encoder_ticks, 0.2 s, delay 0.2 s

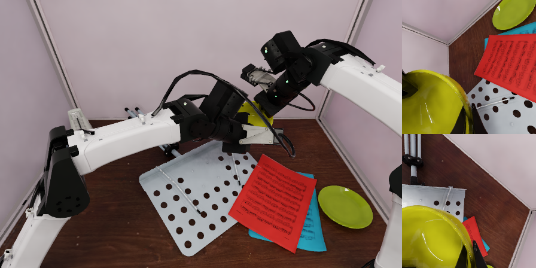R joints 33 105 116 -66 10 -11, 401 -179 294, 57 15 -81, 57 -78 26, 6. L joints -60 130 129 -35 -4 56, 325 -141 247, 45 -67 -58, -71 12 -69, 7. Camera -163 0 661, 77 0 -63, 0 -100 0
2423,3247,3373,1298,2162,1923,6,1363,3524,3517,1651,2007,2690,7

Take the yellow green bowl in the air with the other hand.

2423,3245,3371,1296,2159,1917,46,1362,3525,3519,1647,2006,2696,0
